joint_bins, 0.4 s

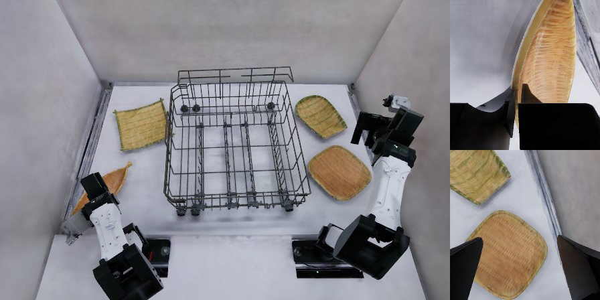R joints -29 66 61 -29 -9 -11, 310 -453 229, 79 -27 -55, -27 -96 7, 91. L joints 35 45 20 -37 -23 -102, 145 446 35, 13 56 -82, 57 63 52, 7. Camera -194 28 952, 53 -1 -85, 0 -100 1

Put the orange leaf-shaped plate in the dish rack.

128 128 128 128 128 128 254 113 143 198 61 160 136 0
